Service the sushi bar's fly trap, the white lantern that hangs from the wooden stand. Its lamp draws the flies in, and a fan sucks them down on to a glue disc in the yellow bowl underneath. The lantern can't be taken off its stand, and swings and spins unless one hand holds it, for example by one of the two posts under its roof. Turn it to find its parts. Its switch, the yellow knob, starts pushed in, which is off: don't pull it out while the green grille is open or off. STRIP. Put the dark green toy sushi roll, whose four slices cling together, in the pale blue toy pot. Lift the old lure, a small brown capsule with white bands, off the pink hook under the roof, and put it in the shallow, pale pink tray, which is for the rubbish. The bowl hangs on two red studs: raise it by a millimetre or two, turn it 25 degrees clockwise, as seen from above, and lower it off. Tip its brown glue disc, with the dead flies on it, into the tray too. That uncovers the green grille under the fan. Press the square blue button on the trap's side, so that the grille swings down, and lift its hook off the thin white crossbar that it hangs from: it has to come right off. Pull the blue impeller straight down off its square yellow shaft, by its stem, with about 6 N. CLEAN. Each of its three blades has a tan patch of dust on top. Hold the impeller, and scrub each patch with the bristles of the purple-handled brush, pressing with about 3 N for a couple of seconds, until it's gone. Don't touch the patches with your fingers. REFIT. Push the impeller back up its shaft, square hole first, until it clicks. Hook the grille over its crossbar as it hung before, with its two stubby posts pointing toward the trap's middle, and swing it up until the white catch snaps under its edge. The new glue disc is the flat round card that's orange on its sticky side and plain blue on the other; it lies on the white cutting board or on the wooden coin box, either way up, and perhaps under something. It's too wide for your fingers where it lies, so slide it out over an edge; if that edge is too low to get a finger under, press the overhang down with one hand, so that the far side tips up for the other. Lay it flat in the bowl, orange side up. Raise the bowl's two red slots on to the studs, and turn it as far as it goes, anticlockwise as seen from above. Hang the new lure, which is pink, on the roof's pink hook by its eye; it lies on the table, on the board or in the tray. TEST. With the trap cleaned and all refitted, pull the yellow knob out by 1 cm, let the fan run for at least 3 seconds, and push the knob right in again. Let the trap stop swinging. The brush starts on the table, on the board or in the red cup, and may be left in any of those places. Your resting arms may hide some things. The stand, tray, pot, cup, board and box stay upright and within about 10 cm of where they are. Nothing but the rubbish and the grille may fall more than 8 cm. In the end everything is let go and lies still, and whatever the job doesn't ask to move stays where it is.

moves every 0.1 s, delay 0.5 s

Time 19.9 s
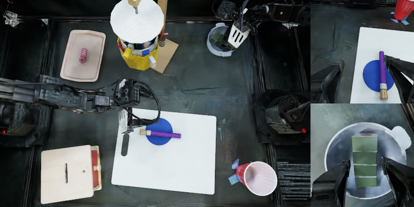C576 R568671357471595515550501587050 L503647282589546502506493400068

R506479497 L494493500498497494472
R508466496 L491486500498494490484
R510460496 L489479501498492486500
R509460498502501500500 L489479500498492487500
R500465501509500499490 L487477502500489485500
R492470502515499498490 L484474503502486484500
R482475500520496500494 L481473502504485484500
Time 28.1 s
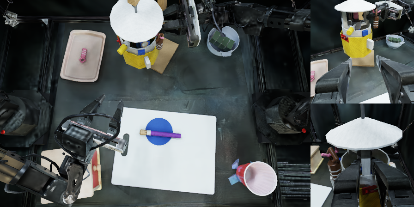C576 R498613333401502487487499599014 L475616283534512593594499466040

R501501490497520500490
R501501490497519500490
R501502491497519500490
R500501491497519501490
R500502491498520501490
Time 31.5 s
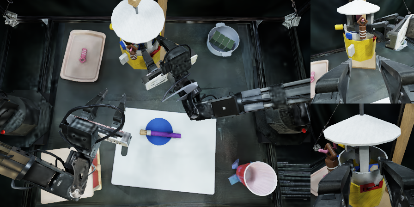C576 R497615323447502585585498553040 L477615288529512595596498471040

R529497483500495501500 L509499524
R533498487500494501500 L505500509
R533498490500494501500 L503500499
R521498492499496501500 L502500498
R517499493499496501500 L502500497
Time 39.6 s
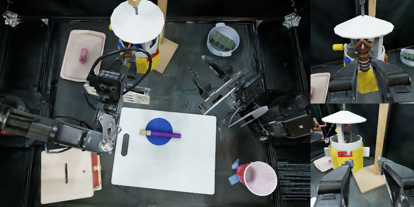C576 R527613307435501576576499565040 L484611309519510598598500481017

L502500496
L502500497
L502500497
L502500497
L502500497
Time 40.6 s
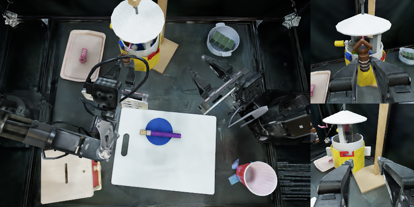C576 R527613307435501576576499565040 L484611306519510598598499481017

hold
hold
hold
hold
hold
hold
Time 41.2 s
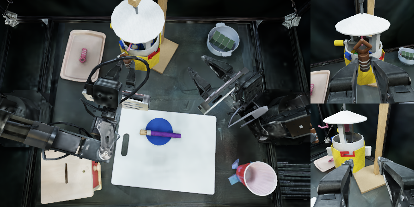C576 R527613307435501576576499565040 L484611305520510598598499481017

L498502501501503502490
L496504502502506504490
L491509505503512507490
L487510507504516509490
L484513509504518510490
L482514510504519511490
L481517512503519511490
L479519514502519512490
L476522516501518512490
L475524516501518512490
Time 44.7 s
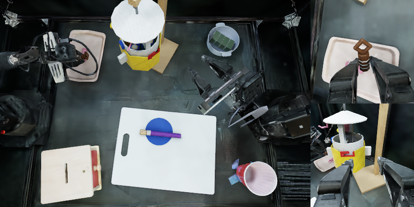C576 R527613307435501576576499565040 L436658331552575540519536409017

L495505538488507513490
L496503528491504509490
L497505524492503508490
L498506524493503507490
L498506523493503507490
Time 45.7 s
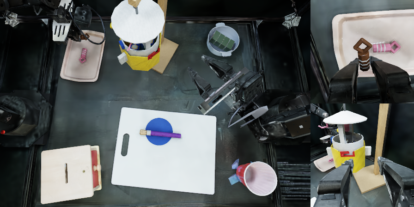C576 R527613307435501576576499565040 L428666357520598502490504401017

L498510500
L498510499
L498510500
L498511499
L498508497
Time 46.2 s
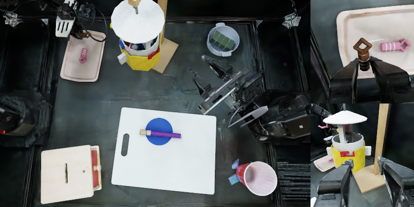C576 R527613307435501576576499565040 L428670360517599499488501401017

L498504497
L498503496497499499514
L498503496497499500514
L497502497498499499511
L498501498
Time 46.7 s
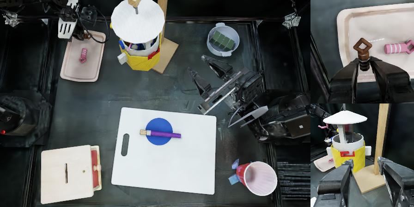C576 R527613307435501576576499565040 L428673361516599500488502401017

L498501498
L498501498
L498501498
L499500499
hold
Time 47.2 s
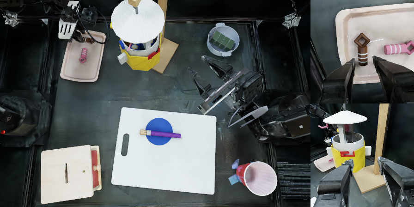C576 R527613307435501576576499565040 L428674361517599499488501401029

hold
hold
hold
L499489500
L497479500
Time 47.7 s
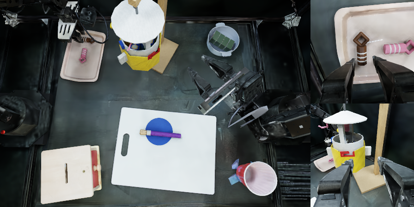C576 R527613307435501576576499565040 L428674361517598498489500401029

L496466497503499501511
L497457495506498502511
L502468482511496504506
L507484468514496507500
L509494472512499506500
L509498473512500505500
L504500475512497506500
L507499475512498505500
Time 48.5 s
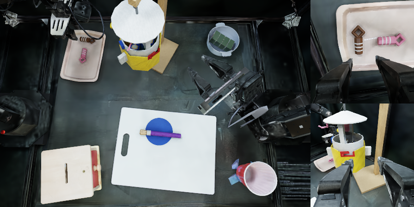C576 R527613307435501576576499565040 L425664358515599501492503400039

L507499481509500504500
L503499491506524508500
L502500498504547513500
L501500500503558515500
L502500499502560516500
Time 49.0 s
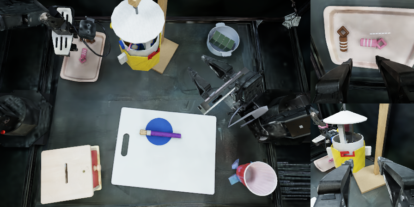C576 R527613307435501576576499565040 L428662346505598519499519402039

L502500499502560516500
L502500500502560516500
L501500500502560516500
L501500500502560516500
L500506502501536510500
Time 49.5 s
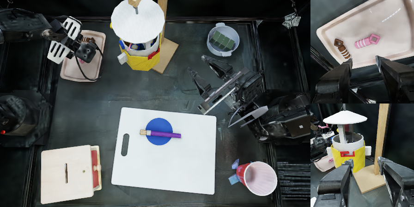C576 R527613307435501576576499565040 L428662342502597525443522420039

L499512503500513504500
L499514503
L499514502
L499513502
L499513502
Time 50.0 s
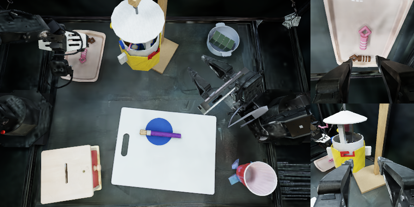C576 R527613307435501576576499565040 L429661343502597526400502502039

L499512502
L498512502
L498510501
L498507501
L498505500
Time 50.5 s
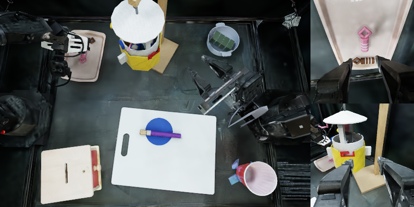C576 R527613307435501576576499565040 L430665344503597526400501509039

L498504500
L498504500
L498504499
L499503499
L499502500
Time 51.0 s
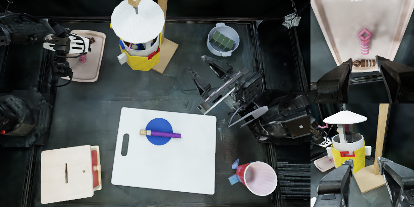C576 R527613307435501576576499565040 L430668345503596526400500509039

hold
hold
hold
hold
L499510502
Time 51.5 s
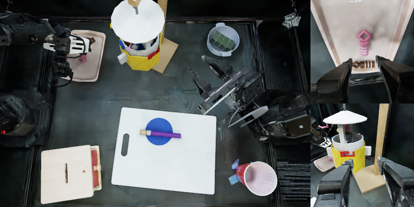C576 R527613307435501576576499565040 L429669345502597526400500509039

L499521505
L498525505
L498522504
L499517503
L499513502
L499507501
L498504499
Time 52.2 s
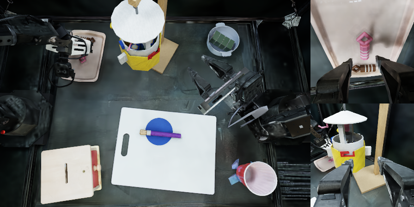C576 R527613307435501576576499565040 L429673346502597526400500509039

hold
hold
L499500499499499500461
L499500499499499500461
L500500499499500500475
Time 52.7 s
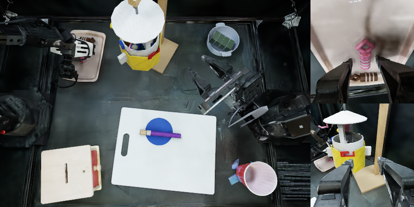C576 R527613307435501576576499565040 L429679347502597526400500509039

L500500500500501500484
L501500499500500500484
L501500500500500500484
L500491499
L500482499
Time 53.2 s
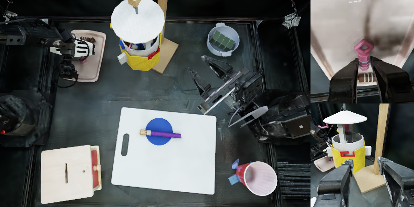C576 R527613307435501576576499565040 L429679347502597525400500508017

L502466500501500496490
L504454503503499492490
L505446506505496485490
L505444506506494480490
L505448504506493479490
L503455501505493480490
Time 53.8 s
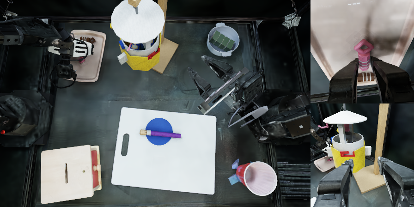C576 R527613307435501576576499565040 L428677346501597524400499508017

L505462498505494481490
L507466497506494480490
L511470494507495479490
L513472493508494478490
L513478493506495482490
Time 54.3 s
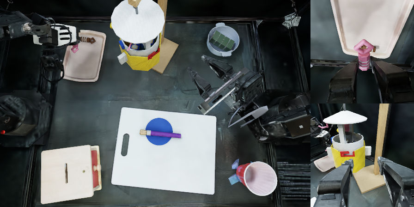C576 R527613307435501576576499565040 L429657347519593530402519504017

L512484493505496485490
L513487493505497487490
L513488492505497487490
L514489491505498488490
L515490490505498488490
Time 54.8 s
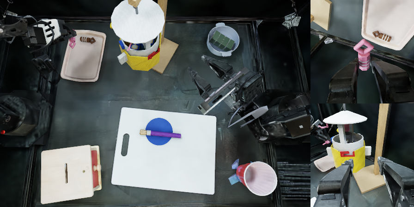C576 R527613307435501576576499565040 L432642344544579542413549500017

L516490490505498488490
L516490489505498488490
L520487485505497485490
L525484480505497481490
L530481477504498478490
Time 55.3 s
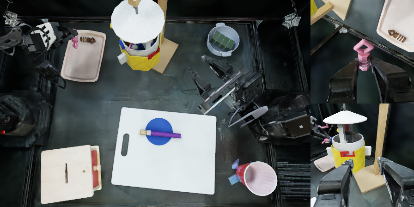C576 R527613307435501576576499565040 L437637341556566551424564501017

L530481476502498477490
L530481475501498479490
L530482475501497481490
L525486479500497485490
L524486480499494488490
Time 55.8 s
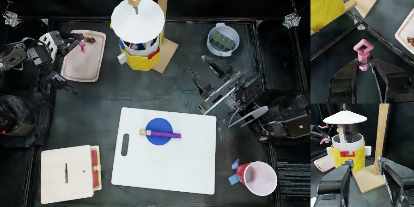C576 R527613307435501576576499565040 L445633334567547557440580504017

L526484479499491490490
L532479475500491490490
L523483482500493492490
L522483483499489494490
L525481481498484495490
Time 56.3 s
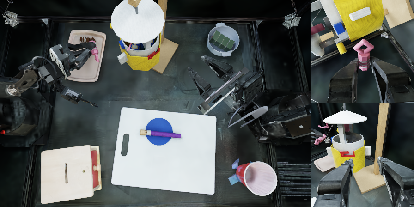C576 R527613307435501576576499565040 L457626324575526561465593504017

L523483481499488495490
L520485482498485496490
L518485485497483496490
L516487485498487496490
L514488487497488496490
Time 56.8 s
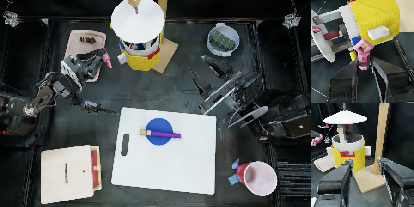C576 R527613307435501576576499565040 L467621316567520572473596498017

L513488489497488497490
L513488488497489497490
L510489490497492497490
L509490491497493497490
L509490491497493496490
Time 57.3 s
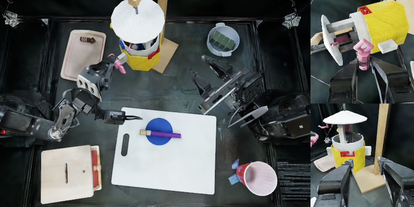C576 R527613307435501576576499565040 L474617310552520583477597491017

L509490491497493496490
L509489491497493496490
L509489491497493497490
L507490493498495497490
L506491494493492475490
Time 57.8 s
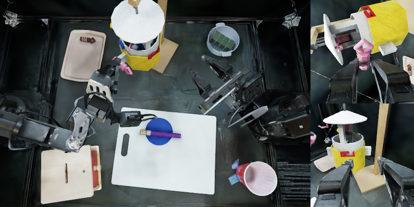C576 R527613307435501576576499565040 L477615307537524590480596483017

L504492495487488454490
L504492496484485443490
L504491497483485440490
L504491497483485440490
L504490497483485440490
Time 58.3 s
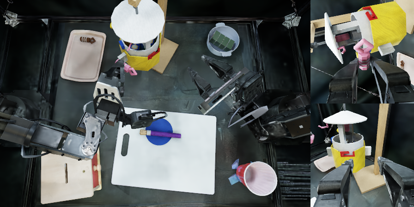C576 R527613307435501576576499565040 L479614305526527592488596475017

L503489498483485440490
L503488498483485439490
L502488499489491461490
L501488499496497483490
L501489499499500495490
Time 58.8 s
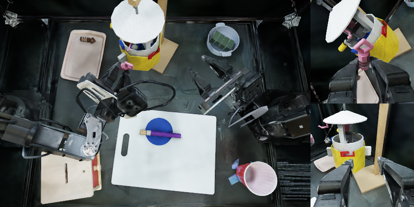C576 R527613307435501576576499565040 L480615304526527593570560462017

L501490499500500497490
L501490500500501497490
L501490499500501497490
L501491499501501497490
L502494499
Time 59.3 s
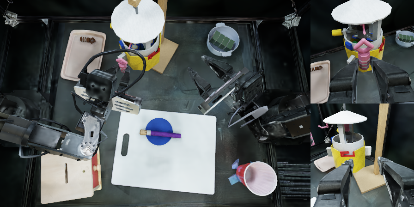C576 R527613307435501576576499565040 L481615304527527592596503471017

L501496499
L501498499
hold
hold
hold
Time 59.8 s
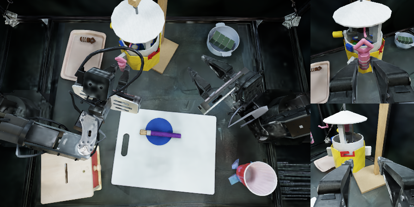C576 R527613307435501576576499565040 L481613304527527592596501471017

hold
L503502504
L505504509
L507506513
L507508517
L505508513
L503507508
L502506507
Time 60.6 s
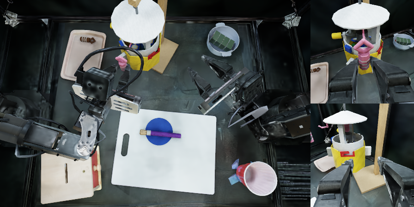C576 R527613307435501576576499565040 L482612304529526592595500470017

L503506509
L503507512
L503508512
L502509512
L502510511
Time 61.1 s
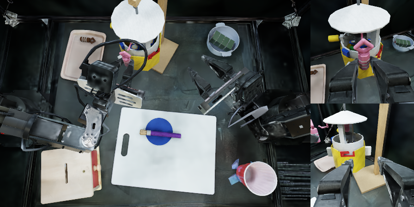C576 R527613307435501576576499565040 L484613307530526592595499470017

L501512510
L501513511
L500514511500499503490
L500513510500498503490
L498511509501498503490
